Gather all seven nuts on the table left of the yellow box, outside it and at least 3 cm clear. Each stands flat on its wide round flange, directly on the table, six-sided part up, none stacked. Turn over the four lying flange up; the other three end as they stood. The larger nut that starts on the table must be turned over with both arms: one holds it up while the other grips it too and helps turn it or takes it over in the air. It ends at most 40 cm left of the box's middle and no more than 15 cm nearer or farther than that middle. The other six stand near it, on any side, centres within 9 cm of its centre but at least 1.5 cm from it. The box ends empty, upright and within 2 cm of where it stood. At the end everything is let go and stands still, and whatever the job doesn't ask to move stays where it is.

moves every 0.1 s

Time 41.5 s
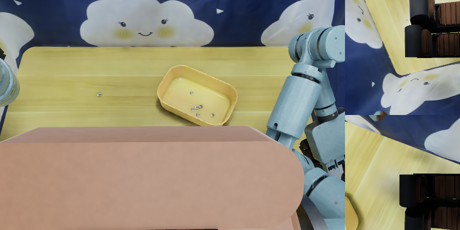C564 R600670318501581558497442581145e550635290 L389626351498560580498580440147e428586307

R498500504501498502500 L504504501500501498495
R498501505501496503500 L506509501499501495495
R498500506501496503500 L507510501499501494500
R497500507501497503500 L507510501499502494500
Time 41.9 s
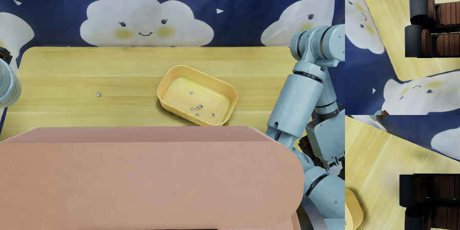C564 R598669321494580560495440580145e549634291 L392629352505560580502580440141e428587307

R497501507501496503500 L507510501499502495500
R497501506501496503500 L506510501500501495500
R497500506501496503500 L507509501500501494500
R498500506501496503500 L508509500499501495500
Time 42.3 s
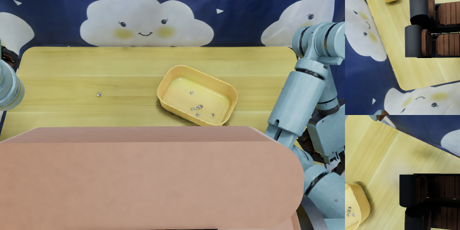C564 R596669325486578561493437578145e549633292 L396633353512559580507579440141e429588307

R498500506501496503500 L508509500499501495500
R497500506500496503500 L508509501499501494500e499496500
R497499506501496503500e505504502 L508509501499501494500e499495500
R497499506501495503500e505505501 L509509500499501494500
